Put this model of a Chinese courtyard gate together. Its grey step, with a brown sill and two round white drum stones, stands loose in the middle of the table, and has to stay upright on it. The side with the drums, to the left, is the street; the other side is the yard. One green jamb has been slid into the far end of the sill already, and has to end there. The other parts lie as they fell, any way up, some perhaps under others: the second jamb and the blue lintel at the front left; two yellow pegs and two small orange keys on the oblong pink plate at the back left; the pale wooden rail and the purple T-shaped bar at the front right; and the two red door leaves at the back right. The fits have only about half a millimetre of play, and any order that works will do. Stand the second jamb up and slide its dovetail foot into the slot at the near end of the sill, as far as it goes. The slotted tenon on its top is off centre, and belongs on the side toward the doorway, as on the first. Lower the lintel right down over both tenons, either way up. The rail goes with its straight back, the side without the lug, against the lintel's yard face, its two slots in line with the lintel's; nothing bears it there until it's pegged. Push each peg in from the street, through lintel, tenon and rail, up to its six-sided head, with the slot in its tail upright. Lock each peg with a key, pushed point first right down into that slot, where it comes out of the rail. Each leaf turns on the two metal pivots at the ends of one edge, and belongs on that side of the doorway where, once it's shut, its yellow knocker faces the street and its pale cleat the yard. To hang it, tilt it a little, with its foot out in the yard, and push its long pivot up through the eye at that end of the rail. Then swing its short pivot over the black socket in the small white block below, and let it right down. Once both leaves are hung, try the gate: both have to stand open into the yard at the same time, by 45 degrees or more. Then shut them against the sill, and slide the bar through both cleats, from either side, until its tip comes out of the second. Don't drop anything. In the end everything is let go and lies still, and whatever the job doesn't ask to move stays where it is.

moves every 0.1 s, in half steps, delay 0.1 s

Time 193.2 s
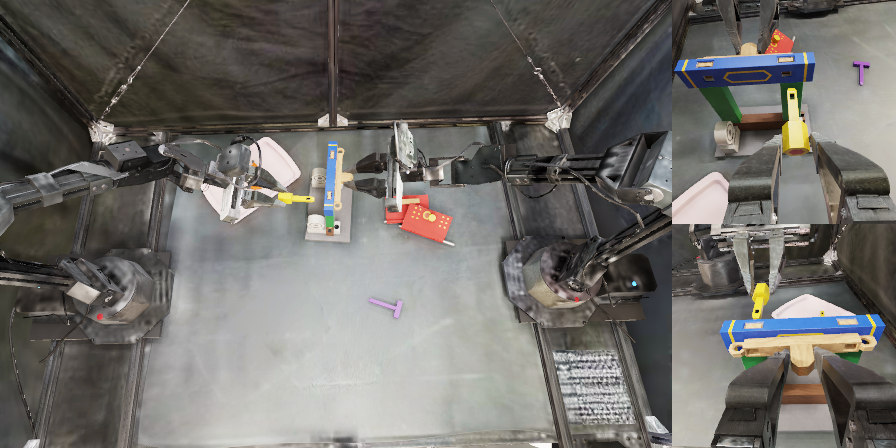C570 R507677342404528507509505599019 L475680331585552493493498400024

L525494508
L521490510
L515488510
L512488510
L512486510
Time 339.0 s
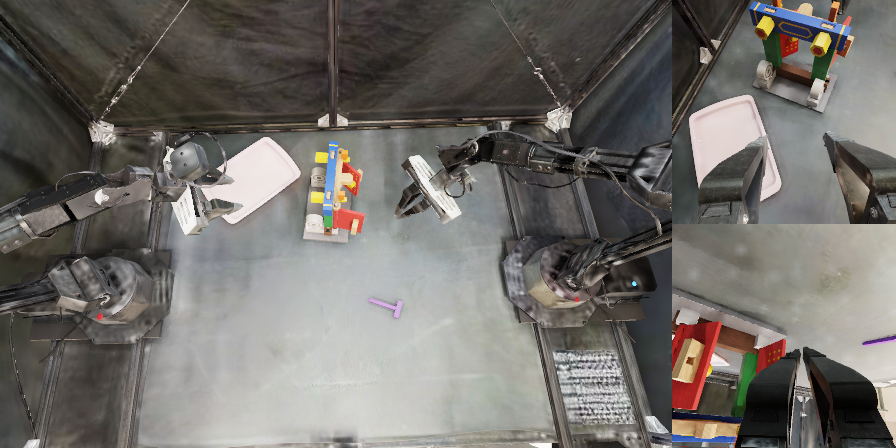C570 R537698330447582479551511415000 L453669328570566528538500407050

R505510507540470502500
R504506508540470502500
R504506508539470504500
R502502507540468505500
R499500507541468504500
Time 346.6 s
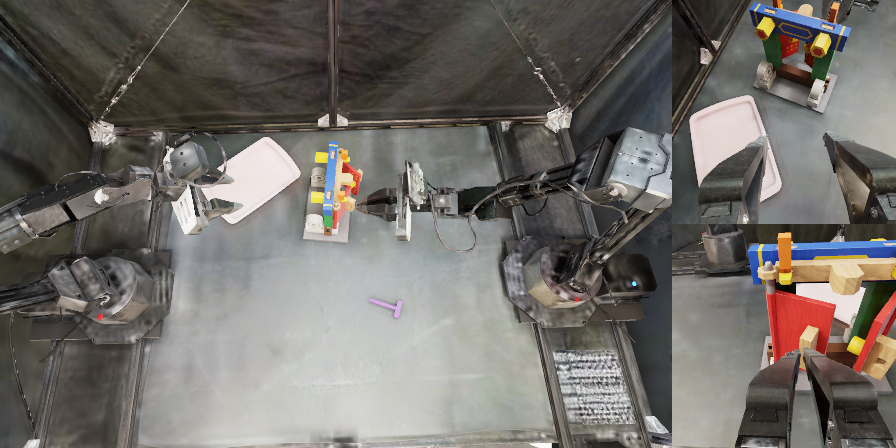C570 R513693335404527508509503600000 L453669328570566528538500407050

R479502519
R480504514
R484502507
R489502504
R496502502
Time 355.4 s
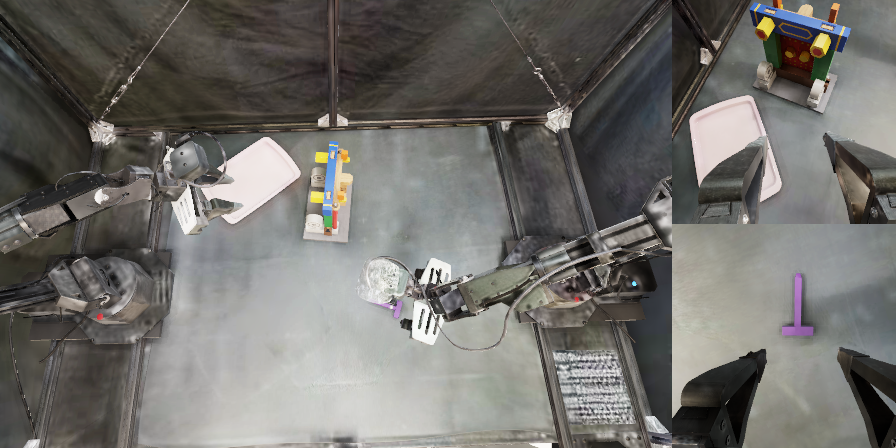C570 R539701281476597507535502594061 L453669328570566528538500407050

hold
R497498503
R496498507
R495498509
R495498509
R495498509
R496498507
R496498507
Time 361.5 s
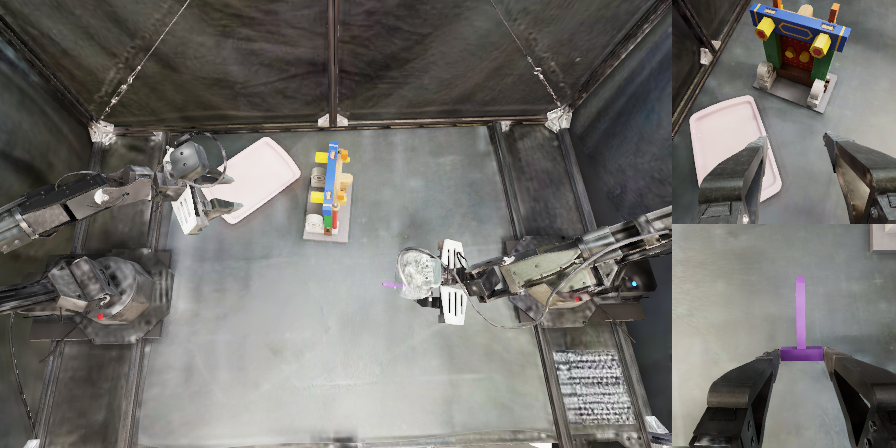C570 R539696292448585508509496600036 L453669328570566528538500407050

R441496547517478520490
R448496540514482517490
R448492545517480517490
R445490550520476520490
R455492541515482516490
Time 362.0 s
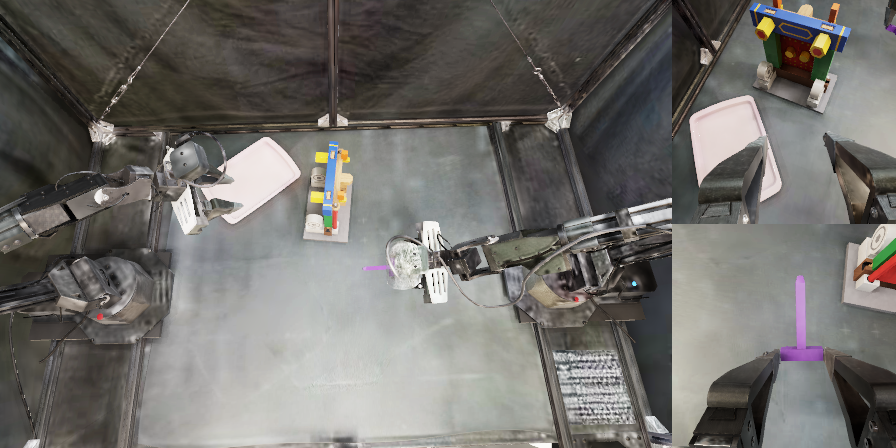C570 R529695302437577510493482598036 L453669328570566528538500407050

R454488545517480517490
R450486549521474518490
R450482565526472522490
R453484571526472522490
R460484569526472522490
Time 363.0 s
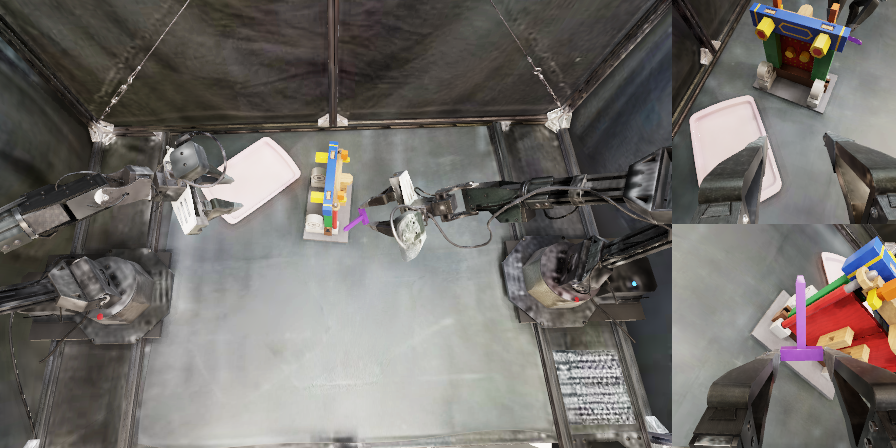C570 R518692330415553505466439571036 L453669328570566528538500407050

R504484561527476523490
R510484559527476523490
R520484557528476526490
R527484555526476528490
R535482551526478528490
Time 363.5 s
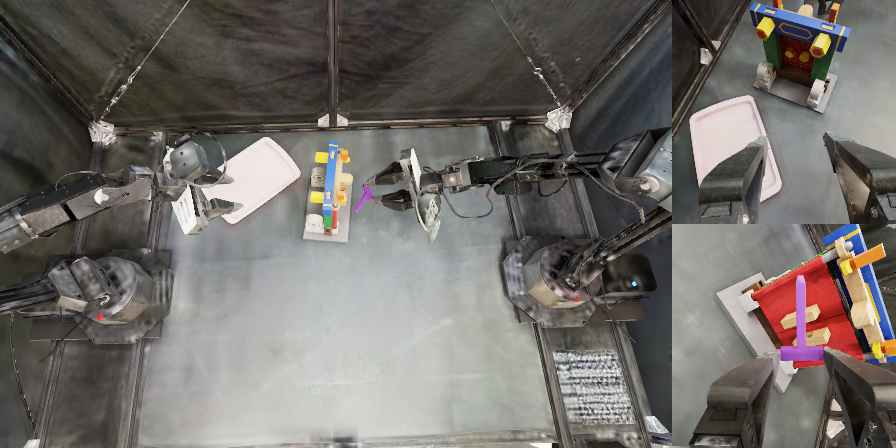C570 R523690344407536497466417544036 L453669328570566528538500407050

R542480549525480529490
R546480544525482529490
R550478543525484532490
R525486548524486531490
R497494556522486529490
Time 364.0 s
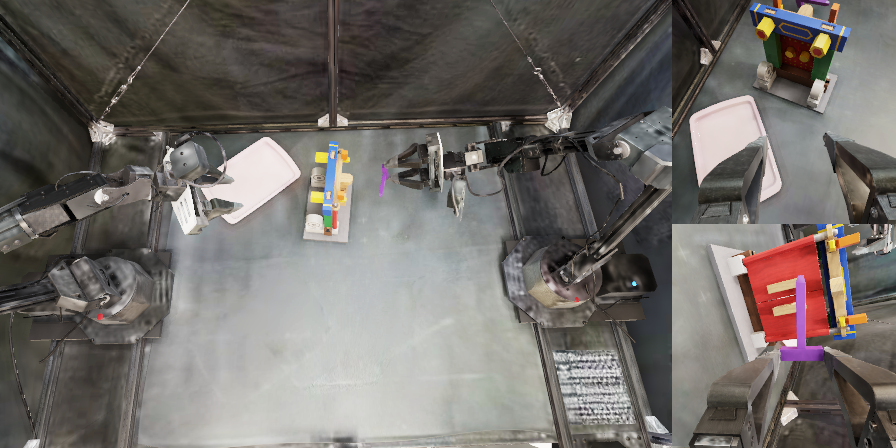C570 R532687353402519491479405522036 L453669328570566528538500407050

R463506550516488524490
R441516545513490519490
R434518538510492516490
R449510523505494512490
R454508511504496511490
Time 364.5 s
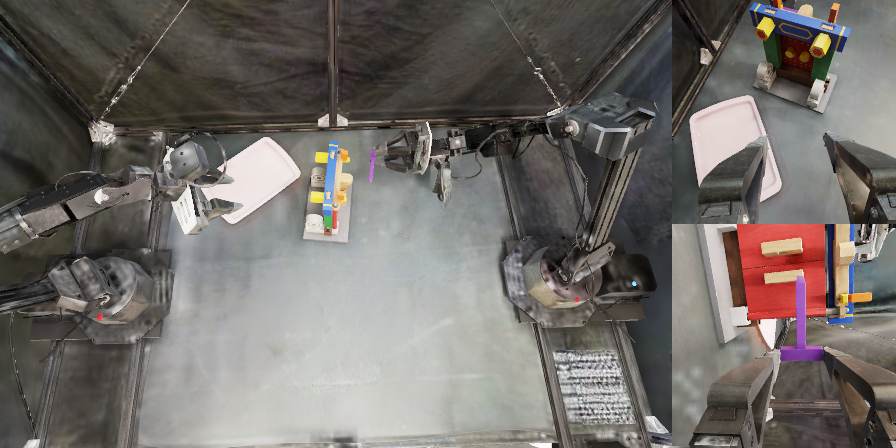C570 R522691363402508485490401509036 L453669328570566528538500407050

R457508511505498510490
R457508508504498508490
R462506505502496507490
R469502505500498506490
R473498504500498506490
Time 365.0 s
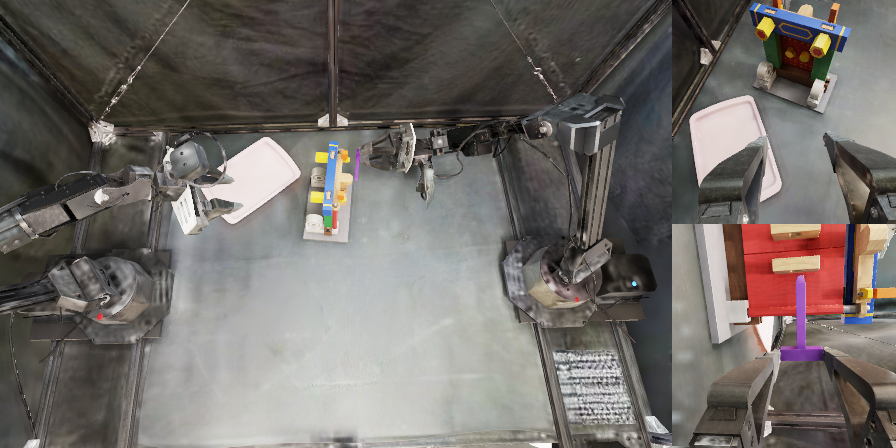C570 R515695365402505483493400506036 L453669328570566528538500407050

R477498499
R477496499
R477496496
R476496498
R477496496
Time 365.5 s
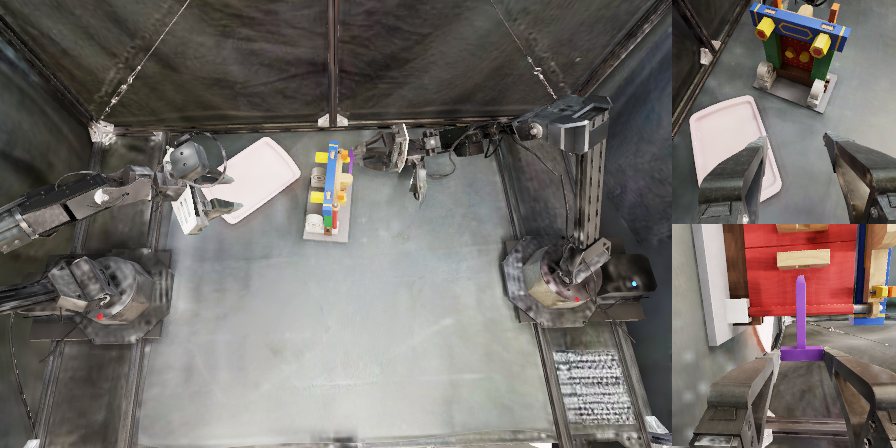C570 R512696365402505483494400505036 L453669328570566528538500407050

R484492497
R488492498
R491492498
R491490498
R493490496
R493490499
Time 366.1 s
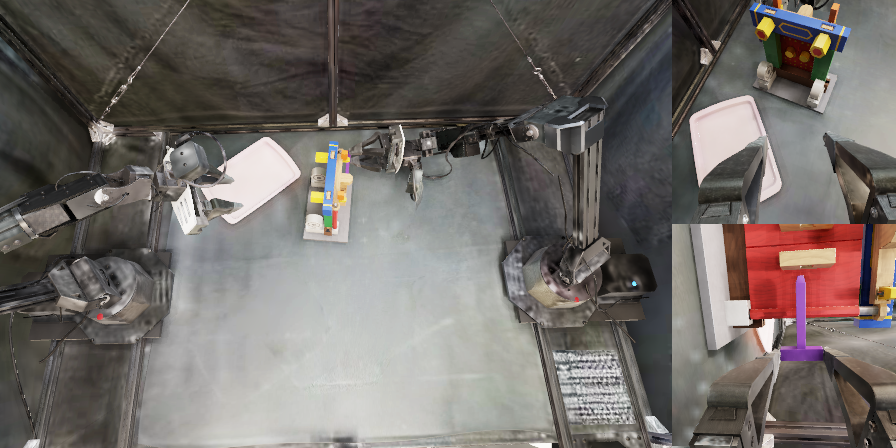C570 R510697365402504483495400505036 L453669328570566528538500407050

R494492498
R496494499
R498494499
hold
hold
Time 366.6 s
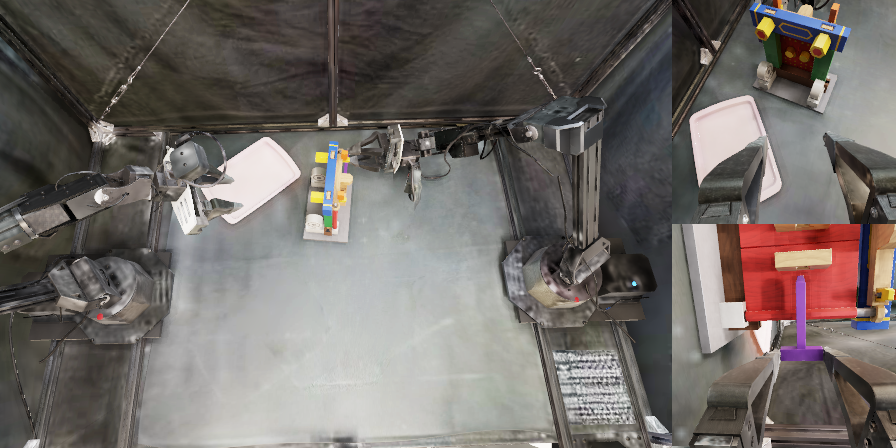C570 R510696365402504483495400506036 L453669328570566528538500407050

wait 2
R499496502502502501490
R499496502
R497496500503502503490
R497496497
R500498497
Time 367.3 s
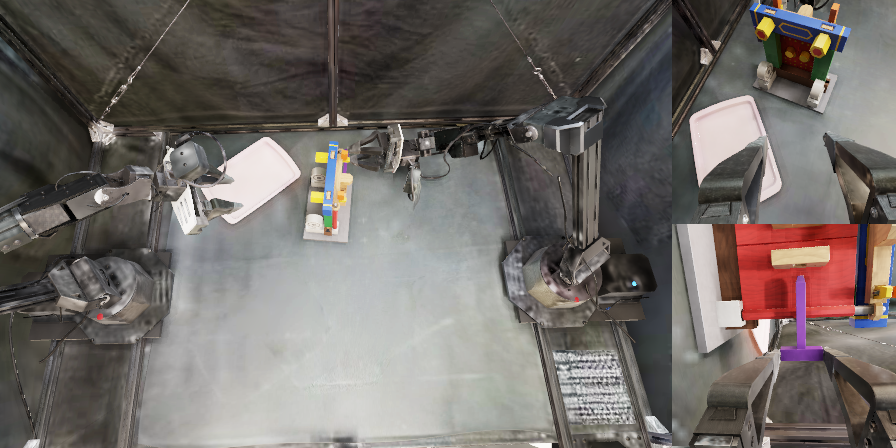C570 R509695366401502484497400506036 L453669328570566528538500407050

R500498497
hold
hold
hold
hold
hold
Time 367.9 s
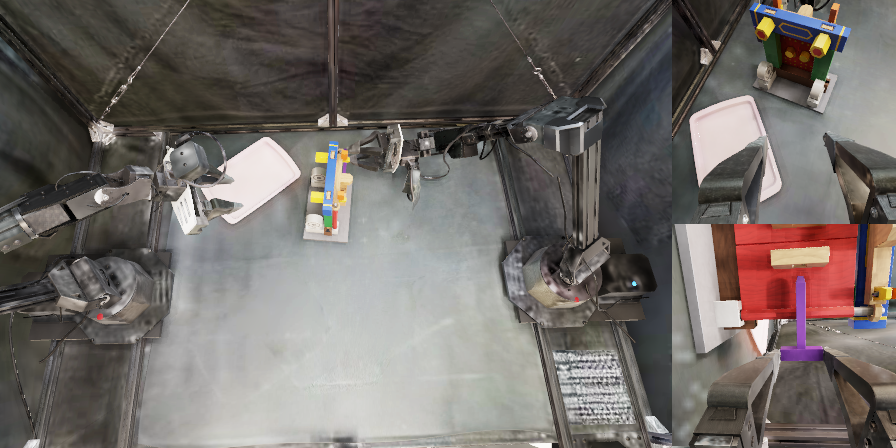C570 R509695365401502484497400505036 L453669328570566528538500407050

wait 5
R500500497
R500500497
R499502492
R499502489
R498502487
R499500489
R499500489
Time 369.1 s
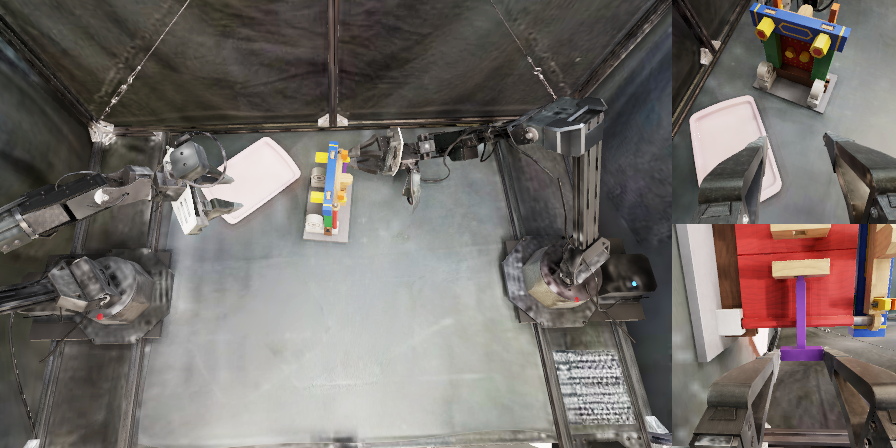C570 R509695363401502484497400505036 L453669328570566528538500407050

R499500486
R497500485
R499500483
R496500486
R498500490
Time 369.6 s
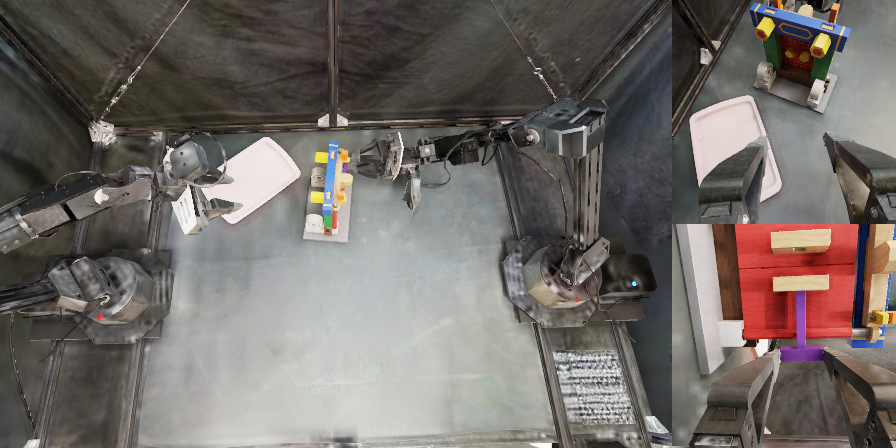C570 R509695360401502484497400505036 L453669328570566528538500407050

R498500490
R499500492
R498500496
hold
hold
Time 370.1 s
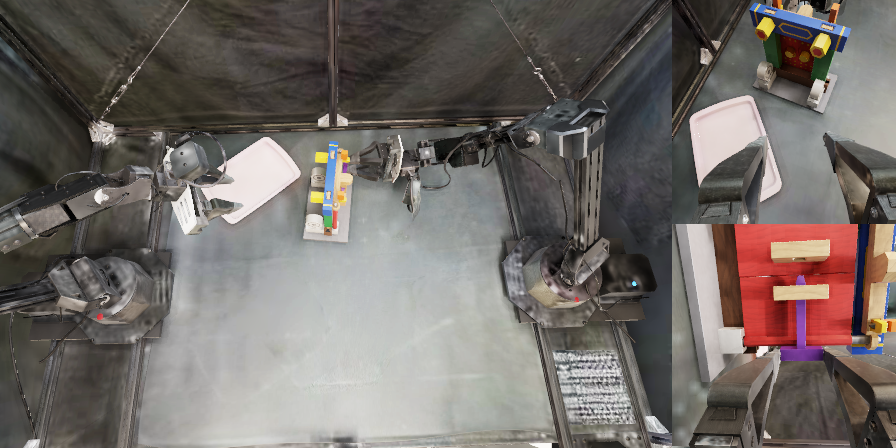C570 R509695359401502484497400505036 L453669328570566528538500407050

hold
R498500496498502499506
R500500494
R499500489
R499500486500502500500
R497500485
R499502483
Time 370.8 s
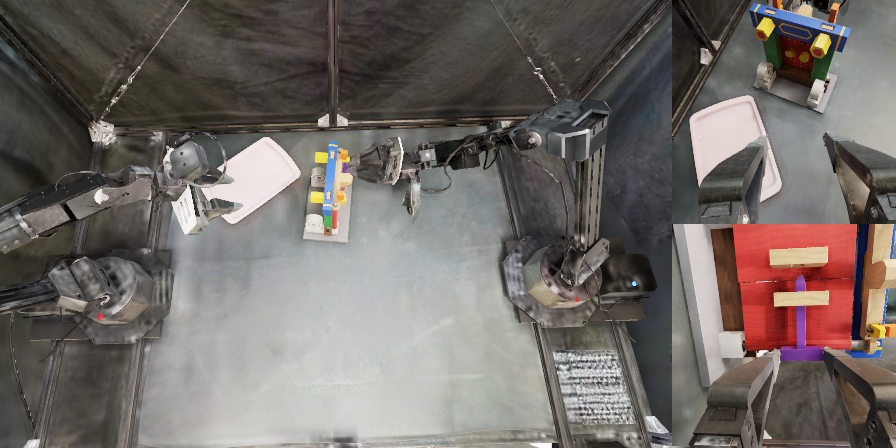C570 R509695357401502486497400505036 L453669328570566528538500407050

R499502486
R500502487
R499502489
R498502490
R498502493
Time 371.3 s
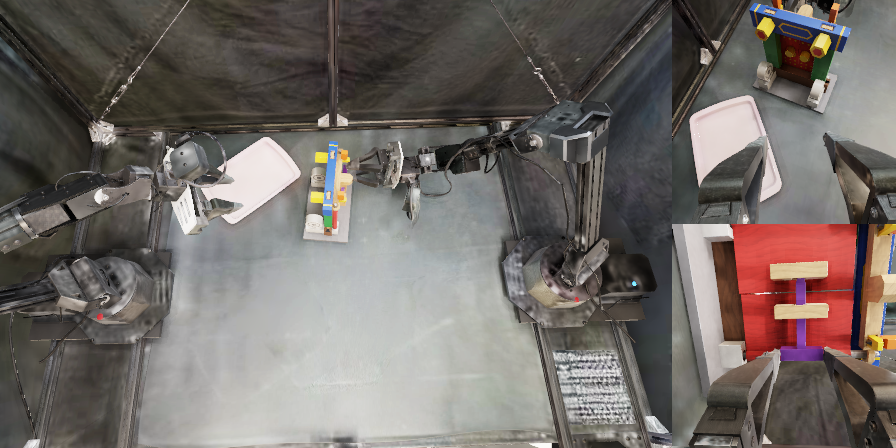C570 R509695355401502486497400505036 L453669328570566528538500407050

R500502494
R500500494
R498502496
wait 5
R500500494
R501502490500498497500
R499502486
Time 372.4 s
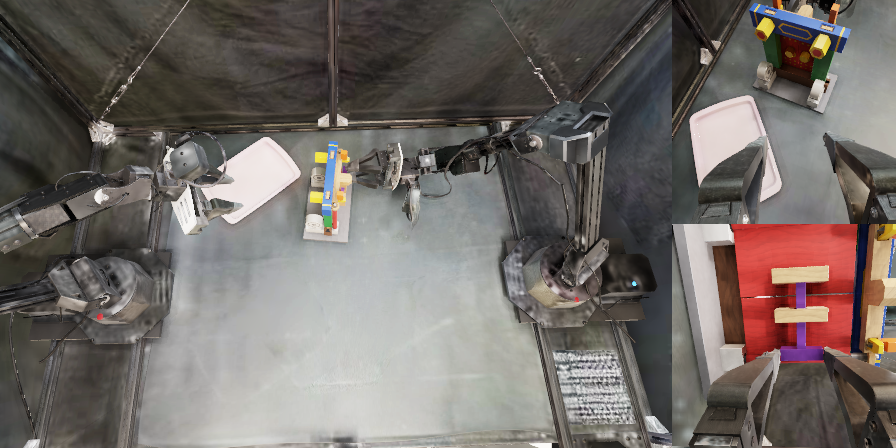C570 R508695354401503486496400505036 L453669328570566528538500407050

R500500484
R500500487500498497500
R501500493
hold
hold
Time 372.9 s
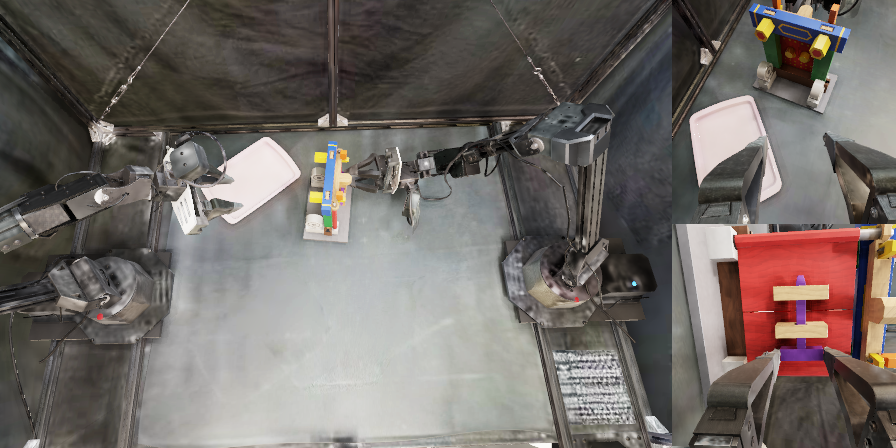C570 R508695350401504484495400505036 L453669328570566528538500407050

R503498503
R503498503
R503498503
R502498504
R502500504
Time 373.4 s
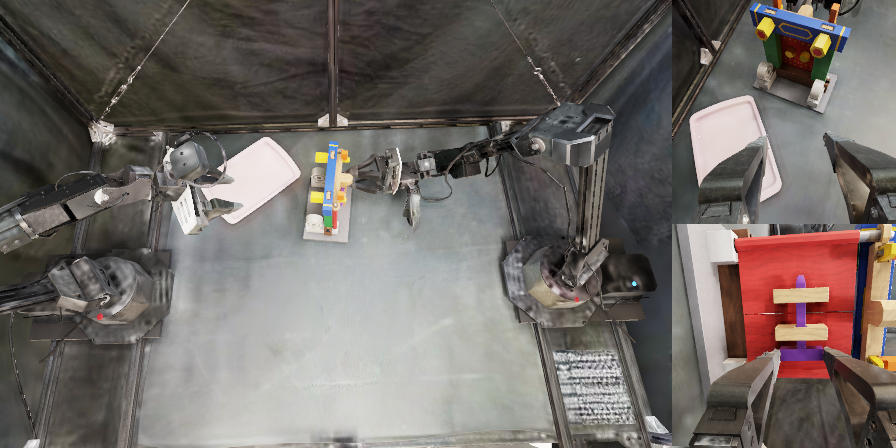C570 R508695350401505484494400505036 L453669328570566528538500407050

R502500504
hold
R500500503500500500517
R502500501500500500517
R500500503500500500511
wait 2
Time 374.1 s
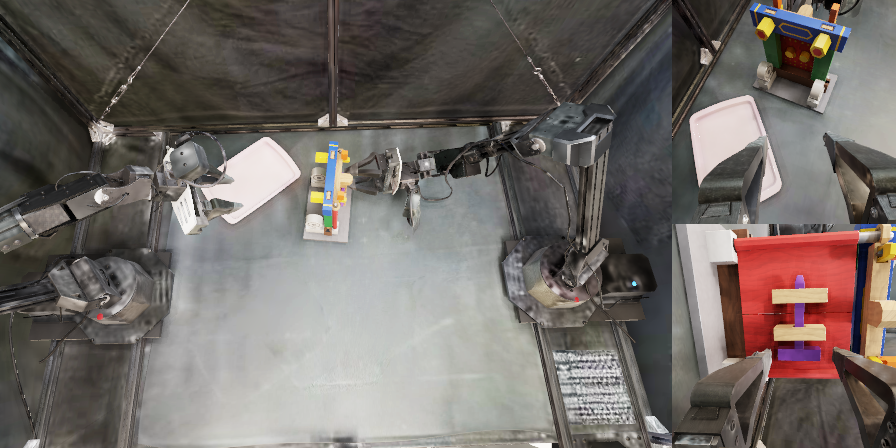C570 R508695350401505483494400505052 L453669328570566528538500407050

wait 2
R512500505
R523500507
R542488509
R554480507
R556452495
R554430488
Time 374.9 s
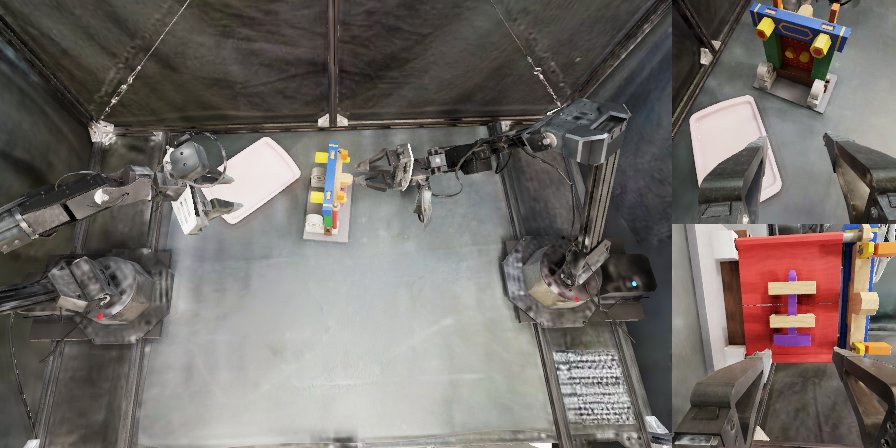C570 R516691352401505484494400505052 L453669328570566528538500407050

R542430481500500500510
R532442480500500500510
R519472487498500499506
R510492495
R504506498
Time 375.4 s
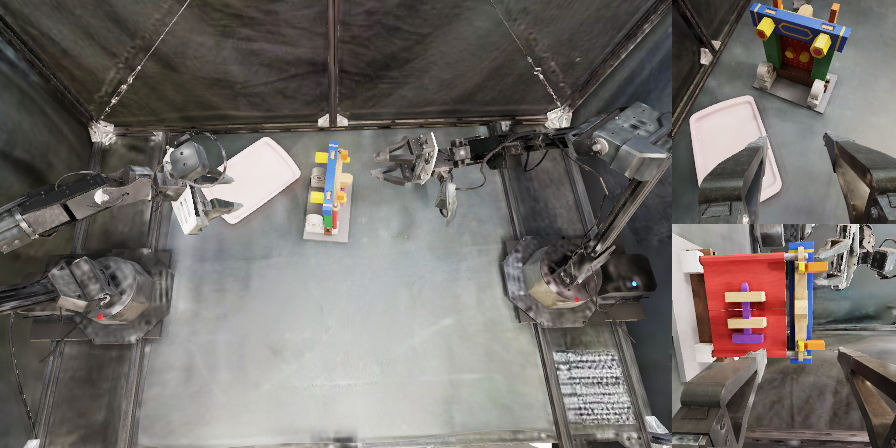C570 R522679349401504484496400504061 L453669328570566528538500407050

R503508500
R503508500
R503508500
R500506500
R500506500
R500506500
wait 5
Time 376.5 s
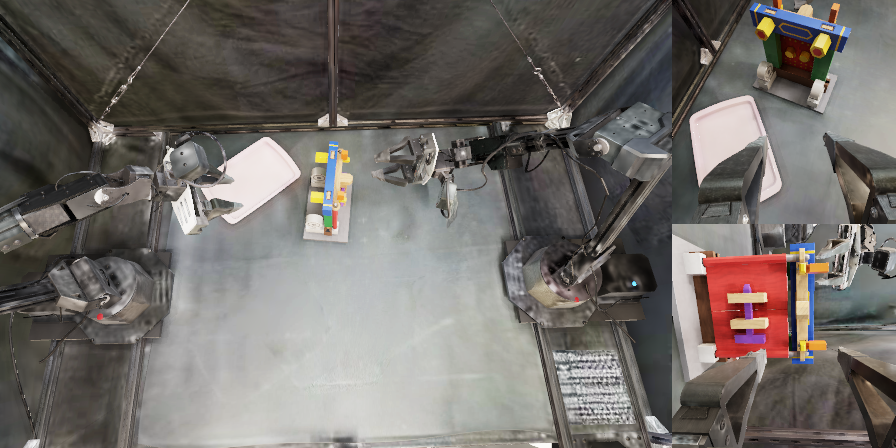C570 R522679349401504484495400505061 L453669328570566528538500407050

hold
hold
hold
hold
hold
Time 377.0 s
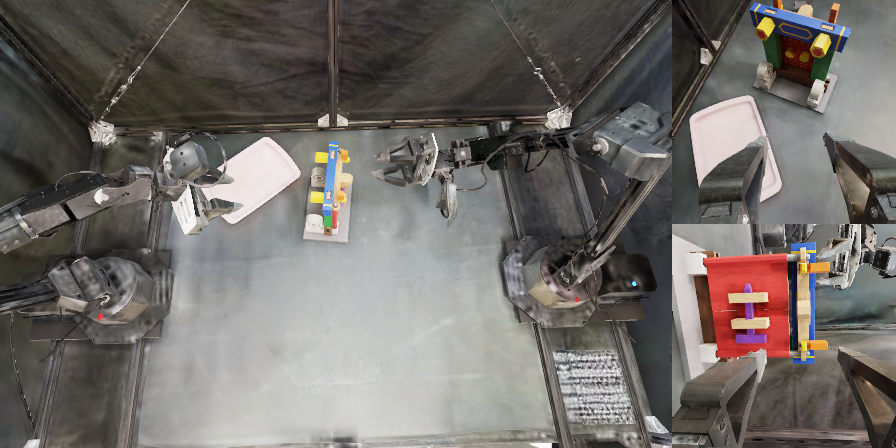C570 R522680349401504484495400505061 L453669328570566528538500407050

hold
hold
hold
hold
hold
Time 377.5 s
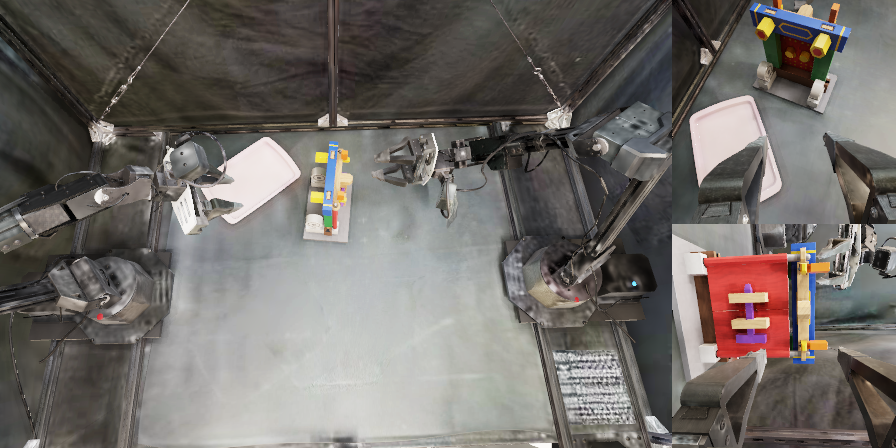C570 R522680349401504484495400505061 L453669328570566528538500407050

hold
hold
hold
hold
hold
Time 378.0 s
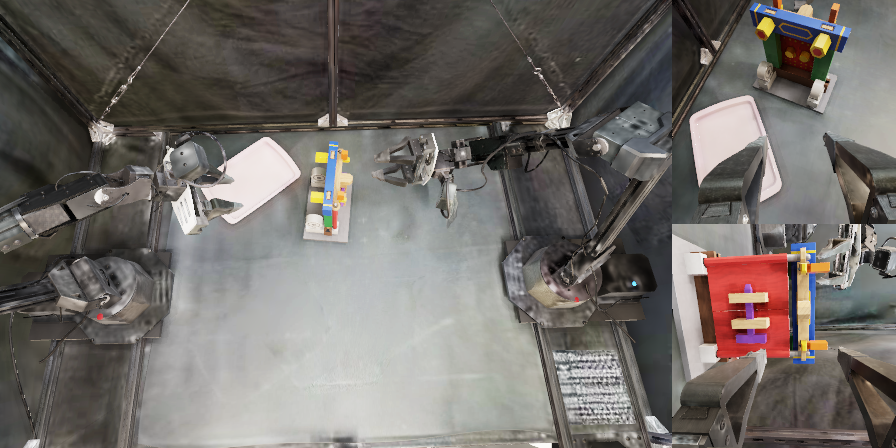C570 R522680349401504484495400505061 L453669328570566528538500407050

done
